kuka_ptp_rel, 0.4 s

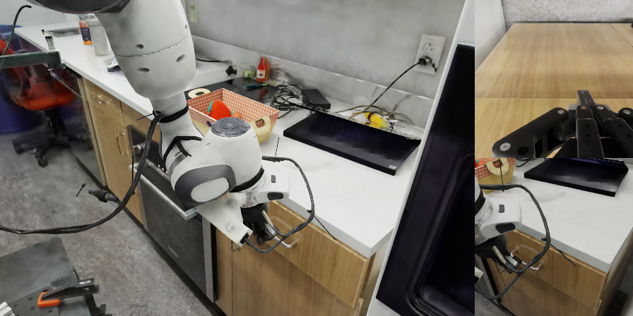R joints 2 40 1 -127 19 182 -21, 586 9 104, 27 2 -96, -8 100 -1, 0. Camera 179 -447 695, 51 69 -51, 81 -59 0

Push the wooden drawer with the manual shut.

PTP_REL {A1 0.46, A2 4.40, A3 -0.45, A4 5.99, A5 -0.07, A6 -1.04, A7 0.18}
GRIP(0.0)
